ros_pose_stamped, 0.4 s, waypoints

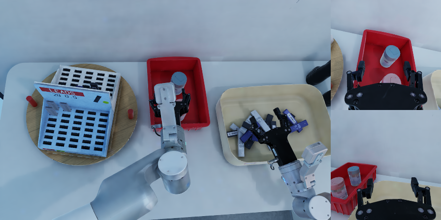R 545 -155 166, 94 33 5, 33 -95 1, 70. L 606 113 170, 89 -4 -44, 7 -97 23, 70. Camera 300 203 868, 35 -10 -93, -3 -99 10
right_pose: {position: {x: 0.5454, y: -0.1552, z: 0.1659}, orientation: {x: -0.679, y: -0.118, z: -0.716, w: 0.116}}
right_gripper: {position: 0.0702}
left_pose: {position: {x: 0.6064, y: 0.1131, z: 0.1698}, orientation: {x: 0.845, y: 0.091, z: 0.521, w: 0.081}}
left_gripper: {position: 0.0702}

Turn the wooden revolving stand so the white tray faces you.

left_pose: {position: {x: 0.5598, y: 0.2064, z: 0.1318}, orientation: {x: 0.899, y: 0.161, z: 0.401, w: -0.072}}
